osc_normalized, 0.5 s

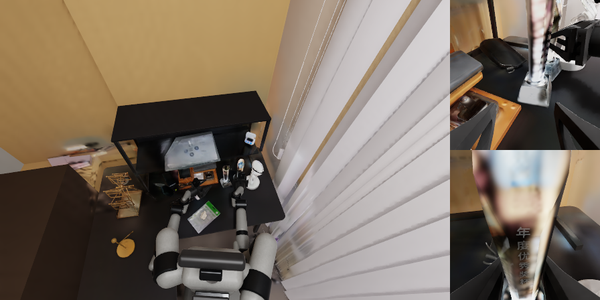R 605 -116 96, 99 3 -15, 3 -100 0, 35. L 507 92 103, 66 -74 -14, -75 -66 -1, 55. Camera -92 -29 1199, 63 2 -78, 5 -100 2

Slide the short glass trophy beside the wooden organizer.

[0.007, 0.000, -0.050, 0.001, 0.000, 0.000, 1.00, 0.000, 0.000, 0.000, 0.000, 0.000, 0.000, -0.25]
